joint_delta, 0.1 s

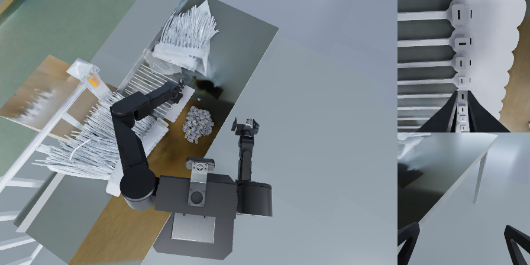R joints 4 6 0 -104 -6 -1 31, 446 -229 73, 93 1 -36, 1 -100 0, 99. L joints 70 -28 -97 63 86 12 -67, 537 198 34, 0 0 -100, -42 -91 0, 11. Camera -5 4 1212, 29 2 -96, 10 -99 1

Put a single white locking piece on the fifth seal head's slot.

L492517499460503483502499
